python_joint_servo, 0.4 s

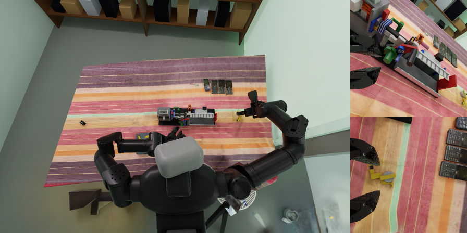R joints 70 -114 -34 -81 -105 35 2, 438 -507 81, 25 2 -97, 12 -99 1, 56. L joints -49 38 -93 -127 61 48 55, 334 -28 91, 63 -39 -67, -76 -50 -42, 22. Camera 66 0 1286, 30 0 -96, -5 -100 -2
right.servo_j([1.214, -1.991, -0.592, -1.410, -1.831, 0.608, 0.034])
right.gripper.move(0.056)
left.servo_j([-0.851, 0.660, -1.630, -2.223, 1.058, 0.836, 0.965])
left.gripper.move(0.022)

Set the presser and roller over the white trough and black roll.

right.servo_j([1.313, -2.068, -0.600, -1.321, -1.859, 0.561, 0.076])
right.gripper.move(0.057)
